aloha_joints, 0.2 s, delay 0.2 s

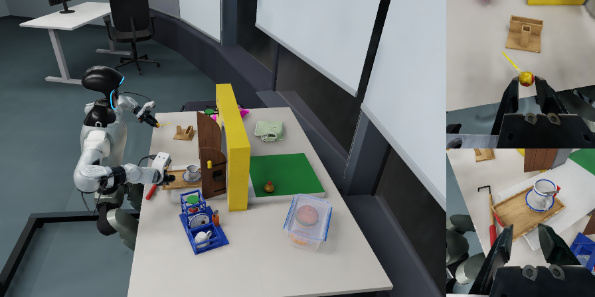R joints -7 -92 17 -35 66 17 22, 231 -118 100, 38 68 -63, 86 -51 -3, 37. L joints 45 45 51 -8 -40 26 -54, 131 374 53, 73 -17 -66, -15 -99 8, 24. Camera 367 -1108 909, 6 82 -57, 100 -8 0
[0.779, 0.787, 0.888, -0.137, -0.690, 0.459, -0.937, 0.29, -0.126, -1.613, 0.302, -0.610, 1.155, 0.300, 0.391, 0.45]

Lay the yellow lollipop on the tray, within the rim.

[0.807, 0.777, 0.840, -0.263, -0.696, 0.430, -0.987, 0.00, 0.338, -1.623, 0.267, -0.541, 0.912, -0.194, 0.416, 0.45]
